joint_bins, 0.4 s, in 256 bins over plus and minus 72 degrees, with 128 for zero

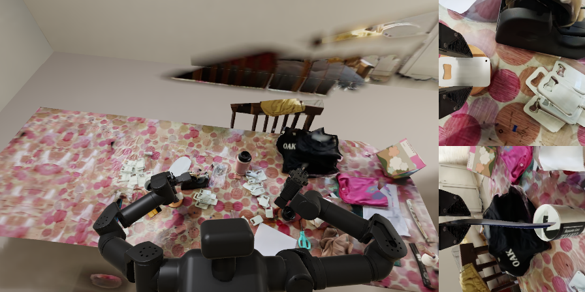R joints 43 -94 -41 -141 56 10 90, 456 -390 329, 62 -52 -59, 66 75 3, 10. L joints -48 49 -63 -110 -11 71 -71, 439 241 54, 4 -12 -99, -95 -33 0, 42. Camera -97 33 1333, 57 -3 -82, 0 -100 3

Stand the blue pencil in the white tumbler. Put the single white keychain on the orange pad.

132 123 131 136 139 129 121 0 129 128 128 129 128 129 128 68
